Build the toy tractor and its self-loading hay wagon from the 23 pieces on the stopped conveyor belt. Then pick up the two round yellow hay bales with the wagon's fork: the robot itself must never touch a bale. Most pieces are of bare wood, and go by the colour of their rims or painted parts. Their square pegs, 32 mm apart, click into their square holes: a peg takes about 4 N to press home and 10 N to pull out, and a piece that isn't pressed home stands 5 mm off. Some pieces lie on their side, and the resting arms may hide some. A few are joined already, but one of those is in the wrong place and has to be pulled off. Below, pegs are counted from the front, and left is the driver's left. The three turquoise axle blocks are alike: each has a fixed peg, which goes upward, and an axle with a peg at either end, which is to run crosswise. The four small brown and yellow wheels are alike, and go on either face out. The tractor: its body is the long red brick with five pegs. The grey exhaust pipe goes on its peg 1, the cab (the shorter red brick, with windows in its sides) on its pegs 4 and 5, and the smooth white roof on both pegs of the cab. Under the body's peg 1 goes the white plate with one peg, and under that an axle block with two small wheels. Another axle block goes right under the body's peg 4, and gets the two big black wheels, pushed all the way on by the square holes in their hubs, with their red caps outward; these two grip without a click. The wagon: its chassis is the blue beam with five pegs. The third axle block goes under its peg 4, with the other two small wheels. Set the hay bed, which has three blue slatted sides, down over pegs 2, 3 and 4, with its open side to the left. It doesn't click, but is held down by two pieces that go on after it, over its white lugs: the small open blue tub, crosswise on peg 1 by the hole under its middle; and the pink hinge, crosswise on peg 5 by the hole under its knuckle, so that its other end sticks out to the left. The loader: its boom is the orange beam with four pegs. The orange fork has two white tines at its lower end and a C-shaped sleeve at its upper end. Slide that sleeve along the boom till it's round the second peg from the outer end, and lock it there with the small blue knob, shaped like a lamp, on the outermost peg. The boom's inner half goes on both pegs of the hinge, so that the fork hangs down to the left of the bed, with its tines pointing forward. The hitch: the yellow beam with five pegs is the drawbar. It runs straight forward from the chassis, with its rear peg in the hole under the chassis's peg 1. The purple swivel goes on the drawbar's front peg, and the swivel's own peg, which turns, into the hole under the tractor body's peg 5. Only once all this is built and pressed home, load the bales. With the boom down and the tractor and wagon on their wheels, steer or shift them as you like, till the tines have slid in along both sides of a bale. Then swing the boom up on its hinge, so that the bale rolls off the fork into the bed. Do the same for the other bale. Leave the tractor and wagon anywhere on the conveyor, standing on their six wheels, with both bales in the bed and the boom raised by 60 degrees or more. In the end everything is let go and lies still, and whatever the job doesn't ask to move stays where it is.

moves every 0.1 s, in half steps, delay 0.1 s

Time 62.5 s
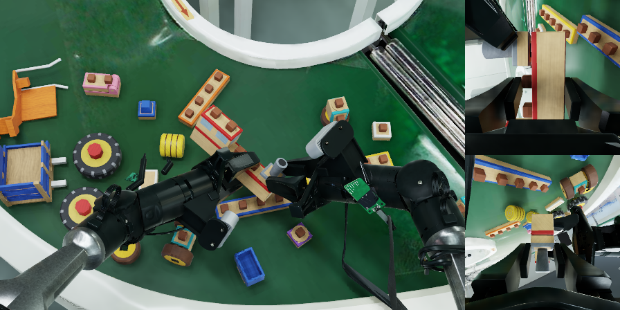C563 R519715348422554532444462426031 L512719354577540550534408520043

R490520484494494499490 L511468494500502490490
R493514487494496499490 L509474494500502492490
R494510489494496499490 L507480494501502494490
R494506489496496501490 L505484495
R494502491496498501490 L505488495499502496490
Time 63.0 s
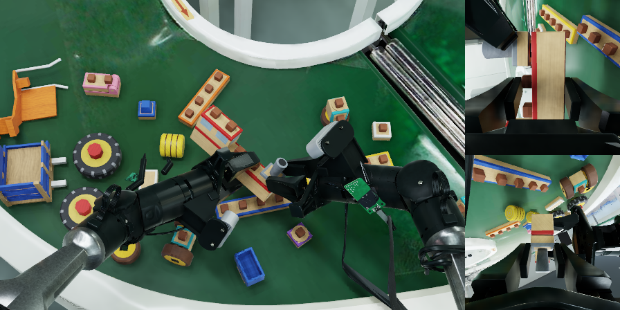C563 R519715348422553532444462427031 L512719354577540550534408520043

R497498495498498500490 L503494495500500498490
R499494496498500502490 L501498496498500498490
R500494498 L501500496
R499496496 L501500496
R499496496 L501500496
R497496496 L501500496
R497496496 L501500496
R499496496 L501500496
R499496496 L499500496
R497498496 L499500496
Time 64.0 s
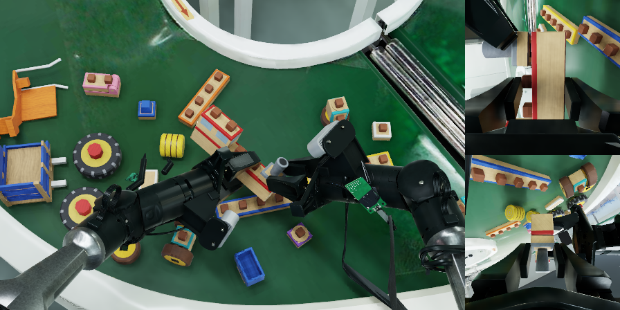C563 R519714348422553532444461427031 L512718354577539550534408521043

hold
hold
hold
hold
R494510493497496496490 L504490497502502498490
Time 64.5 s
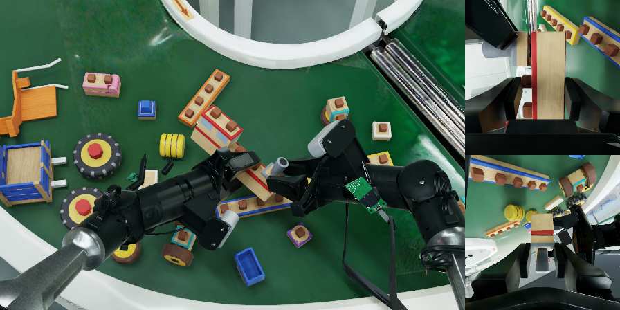C563 R519714348421553532444461427031 L512718354577539550533408521043

R489518488495496495490 L507480496503502493490
R487522484494494493490 L510472498502502491490
R486526482494494491490 L512466498504504491490
R486530482492494491490 L514462497506504489490
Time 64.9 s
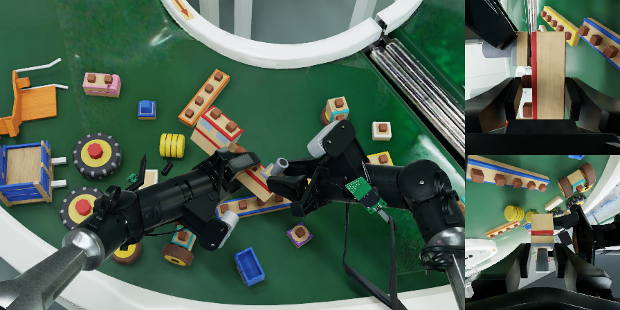C563 R519714348422554532444460428031 L512718353577539550533408522043

R484536481492492489490 L514456499506504489490
R481540477492492489490 L516452499508504488490
R479544476490492490490 L518448498509504486490
R479546476490490490490 L518446498509504486490
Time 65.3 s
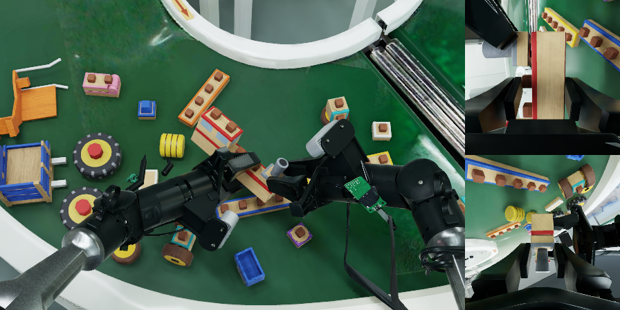C563 R519714347423555532443461428031 L512718353578539549532408522043

R479546476490490490490 L518448498509504486490
R481544477490492492490 L516448501507504486490
R481544477489492494490 L518448500507504486490
R479544478489492494490 L518448500507504486490
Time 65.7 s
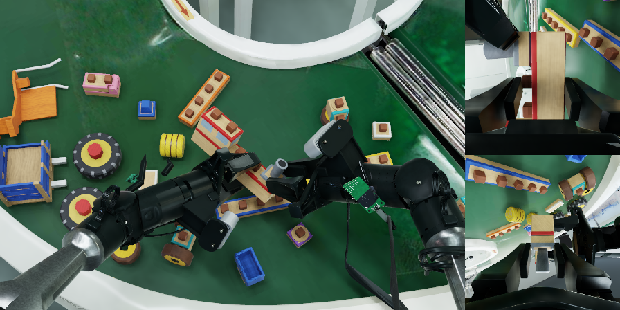C563 R519714347424556531443463427031 L512718353578539549532408522043

R481544477489492494490 L516448501507504486490
R481542477489492494490 L516448501507504486490
R479544476489492494490 L516452499508504488490
R479548476487492495490 L514460497506504489490
R478554474487492495490 L513468495504502489490
R478558474484492493490 L513470495502502491490
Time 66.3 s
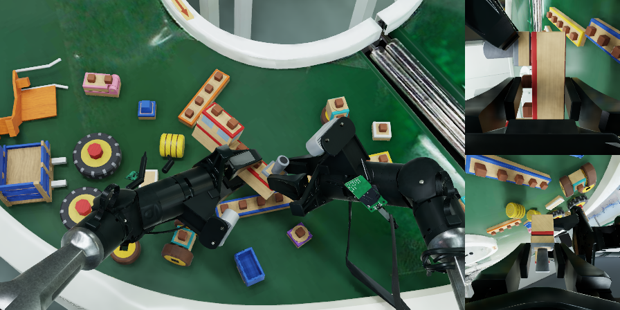C563 R519712348424555533442464427031 L513716353579537550531407520043

R478560474484492493490 L511474496502502491490
R476562472482492493490 L511478496500502492490
R476564472482492493490 L511480494500502492490
R476566472482492493490 L511480494500502492490
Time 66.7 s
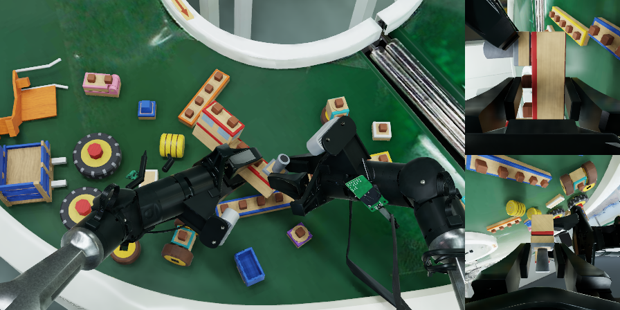C563 R520711348424555534442465426031 L513715354579536550531407519043

R474568471484494493490 L511478494500504492490
R473572467484496491490 L513474493500504492490
R473574467483490495490 L513474493500504492490
R473576469482484500490 L511478494500502492490
